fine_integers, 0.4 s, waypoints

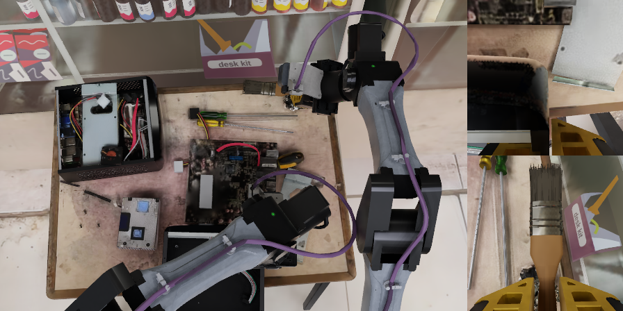R 531 -115 73, 26 63 -74, 96 -6 28, 13. L 210 -57 69, 1 -2 -100, 1 -100 2, 2. Camera 55 -9 1053, 33 1 -95, 4 -100 0
53116,-11478,7321,-18682,-19531,-9781,1326,21027,-5657,6949,31213,152,163,241

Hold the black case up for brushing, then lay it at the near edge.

53108,-11478,7318,-18681,-19539,-9797,0,20874,-5314,5037,31383,291,-110,0
